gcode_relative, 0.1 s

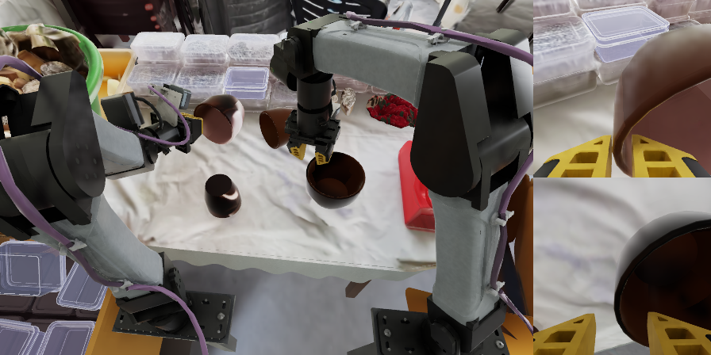R 308 -6 102, -8 -6 -99, -31 -95 8, 28. L 398 263 103, 83 -41 -37, -43 -90 4, 8. Camera -75 31 570, 57 9 -82, 10 -99 -4

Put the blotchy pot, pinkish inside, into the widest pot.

T1 G91 G1 X2.2 Y-8.0 Z11.5 A0.6 B-0.9 C0.6 S28.4
T2 G91 G1 X-4.6 Y-7.8 Z5.8 A-0.2 B2.4 C1.3 S0.0
